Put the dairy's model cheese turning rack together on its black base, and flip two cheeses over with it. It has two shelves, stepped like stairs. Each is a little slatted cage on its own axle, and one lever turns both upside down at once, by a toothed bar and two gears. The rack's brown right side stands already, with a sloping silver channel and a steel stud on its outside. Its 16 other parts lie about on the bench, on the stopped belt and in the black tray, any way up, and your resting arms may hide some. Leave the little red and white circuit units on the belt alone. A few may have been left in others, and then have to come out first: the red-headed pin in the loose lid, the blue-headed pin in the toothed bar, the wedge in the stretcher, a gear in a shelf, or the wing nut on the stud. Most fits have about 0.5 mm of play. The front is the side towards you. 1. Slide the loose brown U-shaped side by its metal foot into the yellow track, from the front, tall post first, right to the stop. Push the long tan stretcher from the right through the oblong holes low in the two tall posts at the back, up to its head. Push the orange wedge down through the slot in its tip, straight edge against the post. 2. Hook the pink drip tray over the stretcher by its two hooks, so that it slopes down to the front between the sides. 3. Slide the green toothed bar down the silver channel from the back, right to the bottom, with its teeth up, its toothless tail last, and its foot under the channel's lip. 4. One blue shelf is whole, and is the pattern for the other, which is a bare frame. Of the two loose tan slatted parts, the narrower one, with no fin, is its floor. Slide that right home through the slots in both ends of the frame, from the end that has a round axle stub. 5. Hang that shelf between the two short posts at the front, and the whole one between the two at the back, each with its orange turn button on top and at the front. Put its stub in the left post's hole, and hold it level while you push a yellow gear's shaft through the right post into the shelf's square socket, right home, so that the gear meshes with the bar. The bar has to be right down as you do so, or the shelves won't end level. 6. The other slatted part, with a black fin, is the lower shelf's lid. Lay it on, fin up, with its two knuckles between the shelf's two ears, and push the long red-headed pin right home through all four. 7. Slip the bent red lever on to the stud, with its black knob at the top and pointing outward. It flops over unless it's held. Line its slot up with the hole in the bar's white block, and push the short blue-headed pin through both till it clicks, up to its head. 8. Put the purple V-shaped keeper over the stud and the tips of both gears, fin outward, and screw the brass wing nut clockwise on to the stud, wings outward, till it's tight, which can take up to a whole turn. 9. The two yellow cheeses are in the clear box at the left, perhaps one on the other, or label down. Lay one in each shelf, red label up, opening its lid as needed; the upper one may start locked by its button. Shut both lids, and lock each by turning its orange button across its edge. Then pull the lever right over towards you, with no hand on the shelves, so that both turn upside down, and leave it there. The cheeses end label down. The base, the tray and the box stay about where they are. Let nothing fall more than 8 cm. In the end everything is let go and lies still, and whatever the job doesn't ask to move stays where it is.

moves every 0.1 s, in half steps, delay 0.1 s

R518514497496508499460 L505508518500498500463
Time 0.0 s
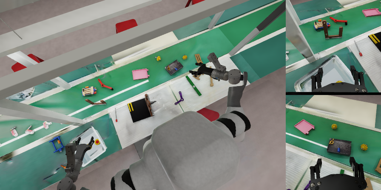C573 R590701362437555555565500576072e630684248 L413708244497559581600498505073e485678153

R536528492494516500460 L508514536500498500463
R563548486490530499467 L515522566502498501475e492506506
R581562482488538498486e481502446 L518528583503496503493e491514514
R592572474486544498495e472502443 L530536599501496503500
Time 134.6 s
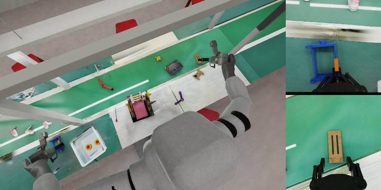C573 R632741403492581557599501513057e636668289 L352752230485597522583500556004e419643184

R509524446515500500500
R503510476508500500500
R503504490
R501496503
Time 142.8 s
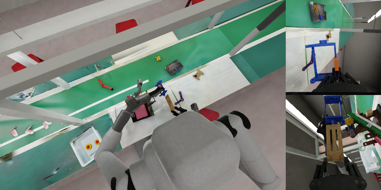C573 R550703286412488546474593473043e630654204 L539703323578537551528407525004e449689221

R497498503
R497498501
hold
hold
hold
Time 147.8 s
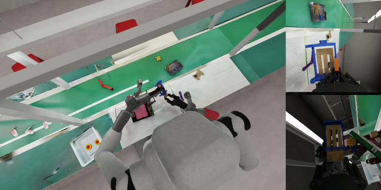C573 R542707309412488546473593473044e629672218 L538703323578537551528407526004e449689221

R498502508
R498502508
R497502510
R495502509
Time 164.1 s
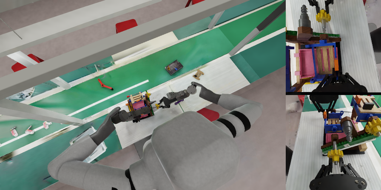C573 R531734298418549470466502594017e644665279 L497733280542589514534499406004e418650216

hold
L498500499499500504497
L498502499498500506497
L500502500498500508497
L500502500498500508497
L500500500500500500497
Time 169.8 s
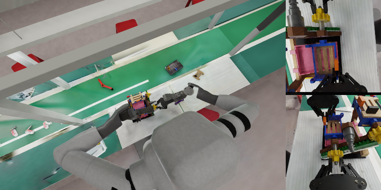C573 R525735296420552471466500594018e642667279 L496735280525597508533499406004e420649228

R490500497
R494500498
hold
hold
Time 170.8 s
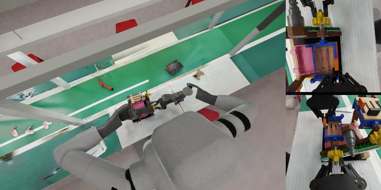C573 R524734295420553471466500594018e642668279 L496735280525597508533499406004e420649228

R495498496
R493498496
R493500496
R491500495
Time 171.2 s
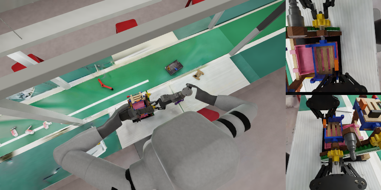C573 R522734295421554472467499594018e641669279 L496735280525597508533499406004e420649228

R491500495
R490500497
R492500498
R497498497
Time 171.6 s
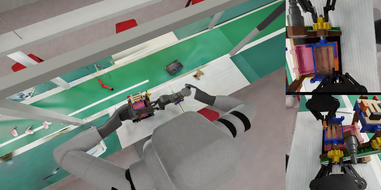C573 R521734294421554472466499594018e640670279 L496735280525597508534499406004e420649228

R500500500
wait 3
L502500501499500502514
L502500501499500502507
hold
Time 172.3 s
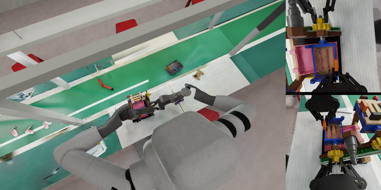C573 R521734294421554472466500594018e640670279 L496735280524597508533499406009e421650228

L496502501
L496502501
hold
hold
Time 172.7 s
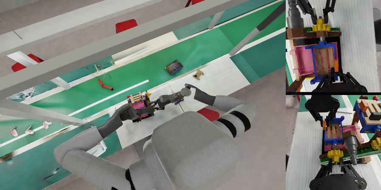C573 R521734294421554472466500594018e640670279 L496735280524597508533499406011e421650229

R498500499
R498498499
R496498499501500498500
R496498499
R497498497
Le499488504
R500500500
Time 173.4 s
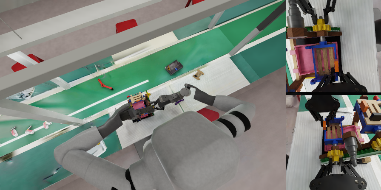C573 R520734294421555472466500594018e640670279 L496735280524597508534499406011e421649229

L500500500
R502500501
hold
hold
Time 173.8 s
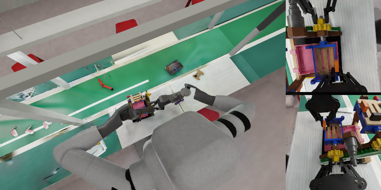C573 R520734294421555472466500594018e640670279 L496735280524597508534500406011e421648229

R500498500500500500514
R500498500500500500508
hold
hold
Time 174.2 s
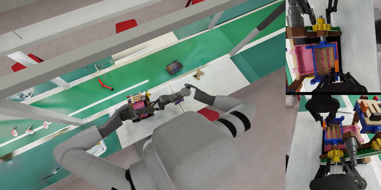C573 R520734294421555472466500594027e640670279 L496735280524597508534499406011e420648229

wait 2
R519490506 L494480498
R536478511 L489460496
R552476521501498496509 L477444501499496496515
R557478524504494495509 L470438501499494491515
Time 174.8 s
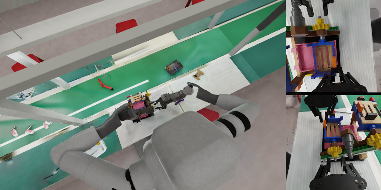C573 R525731296421555472466500594028e643666280 L495730278525597507534498406013e419645226

R570496551510486482506 L447456508502480480509
R580514571515478471500 L427476511503466470500
R587516597520478469500 L412512500512454470500
R593516598521480467500 L411538489521448473500
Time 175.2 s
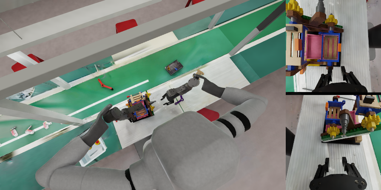C573 R541731306434567467454499589034e645658286 L485723280540591515548494412025e415639209

R597516600522482469500 L421554471524446478500
R596514595522484471500 L427560465524444484500
R598514594522486471500 L442558459520444490500
R599512592521486473500 L449554457519444491500
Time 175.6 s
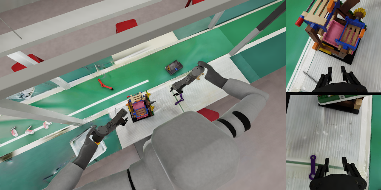C573 R561735325456585471442498581034e644654291 L469731278539578549578500437025e418635184

R600510590522488476500 L457546455521444494500
R600510588522488477500 L456546453518442495500
R605512586520488477500 L462544454516444495500
R603512585520488477500e496480520 L464542455516444495500
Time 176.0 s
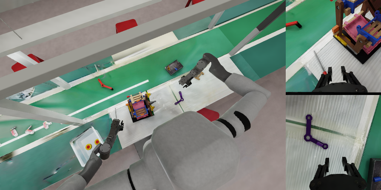C573 R583738343475595481433497574034e643651295 L459739272515565575597505476025e420635179

R603510585518488476500e491482522 L472536462515452492500
R605506587517488474500 L479534466513460493500
R589504576512490476500 L483526476509472497500
R573504563507490477500 L491520482506482495500e509532499
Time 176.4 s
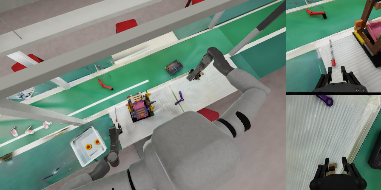C573 R605740361495600492426502568034e641649298 L452745266490555583599501510025e419643183

R552502548503494482500 L492510491503490499500e507516492
R533500534500498487500 L497504495
R515500517499498491500e486492519
R500500506e496488511
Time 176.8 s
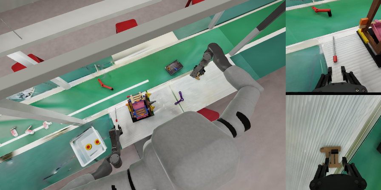C573 R615740369508600494424510564034e637651302 L451746264486554583599500517025e420646183

R503498505
R503500503
hold
hold
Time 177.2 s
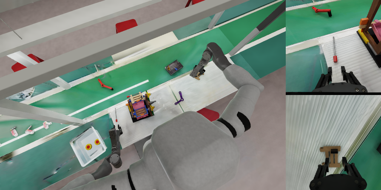C573 R615740369509599493424511564034e636650303 L451746264486554583599500517025e420646183

R504510501502502501500
R506520500
R512534495501504503500
R510544495
R509546492
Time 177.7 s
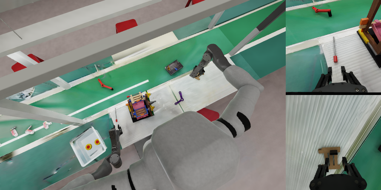C573 R616744370507600496425508566034e636651303 L451746264486554583599500517025e420646183

R502544492e491502508
R502530494e496494507
R504512499
R499502502502500501466
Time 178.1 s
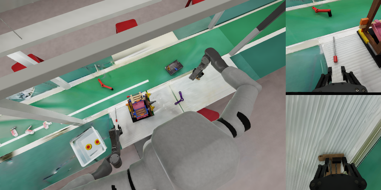C573 R617751369507600495425509565034e635652304 L451746264486554583599500517025e420646183

R497502501502500501466
R500502500500500500479
R501502498500500500480
R501502498500500500480
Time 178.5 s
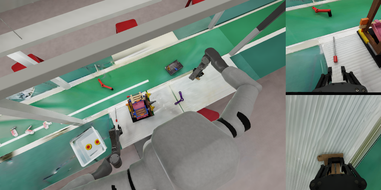C573 R617751369506600496425508565021e635651304 L451746264486554583599500517025e420646183

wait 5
R501480498
R501460498
R480452491500484500490
R455454484501468504490
R425460464501452509490
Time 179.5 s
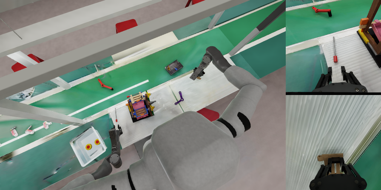C573 R615745367506600495420508560021e638648303 L451746264486554583599500517025e420646183

R414464452503442509490
R405468441503436509490
R404466438503436511490
R401464435504436514490
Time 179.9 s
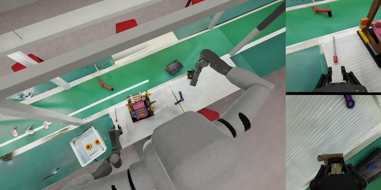C573 R597737357500600499403501522021e642643300 L451746264486554583599500517025e420646183

R401464435506436514490
R400464433506438514490
R398460430506438514490
R396458432505438516490
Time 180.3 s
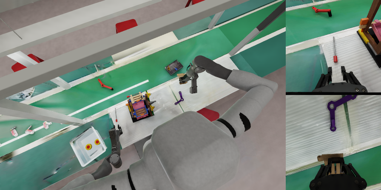C573 R577730344490600501403491477021e643642299 L451746264486554583599500517025e420646183

R393456433507438517490
R391454432508436515490
R392452430508436513490
R392450430508438513490
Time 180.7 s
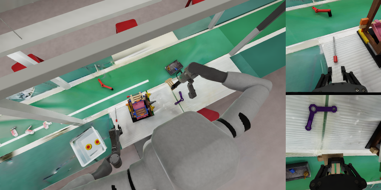C573 R556722329480598499425484436022e640645302 L451746264486554583599500517025e420646183

R392452430509438511490
R396454432512438508490
R395454427513438506490
R399458426516438501490
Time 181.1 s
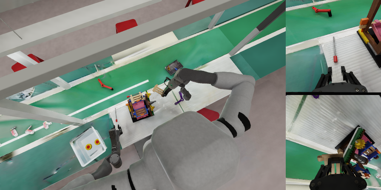C573 R534714314475597494461484409022e627649311 L451746264486554583599500517025e420646183

R405462428520436498490
R414470427522436496490
R422476429525438495490
R431508434521442486490
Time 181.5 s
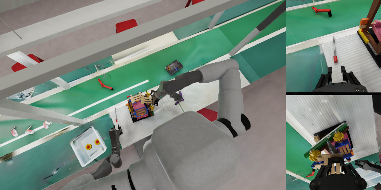C573 R516708297479598495504496400021e603639324 L451746264486554583599500517025e420646183

R436534442519448479490
R467556473510468474490
R495568496505484472490e398458483
R503558509503496482490e441478488
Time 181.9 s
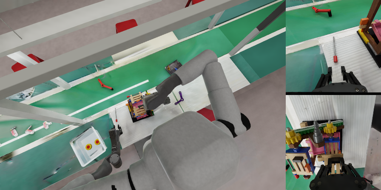C573 R506716286495600498533500406021e574628327 L451746264486554583599500517025e420646183

R499540510504500495490
R498520506
R501508498e492496498
Re494490498
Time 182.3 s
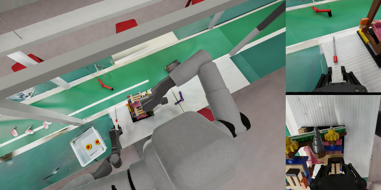C573 R507723287500600499534499406021e568627325 L451746264486554583599500517025e420646183

R496498505
R497498503
R497498503
R497498503
R497498503
R497498503
hold
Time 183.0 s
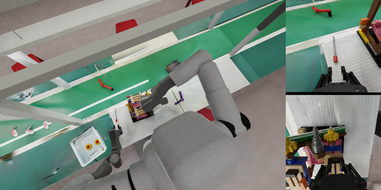C573 R507723287500600500534499406021e567626325 L451746264486554583599500517025e420646183

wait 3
R498500499496500499490
R498500499490500497490
R501502503489500496490e500486500
R501502503487500496490e494472498
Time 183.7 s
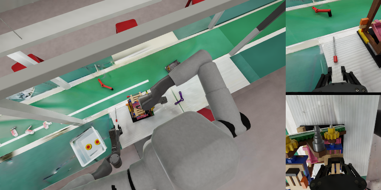C573 R506723287501600495535495406021e568626325 L451746264486554583599500517025e420646183

R500500508
R500500506
hold
hold
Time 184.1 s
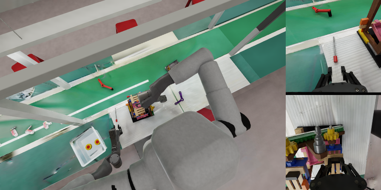C573 R506723288502600491535491407022e567623325 L451746264486554583599500517025e420646183

hold
R500504500
R500508500502500501490
R501510498e480470491
R504512495503500499490e474462490
R503510505
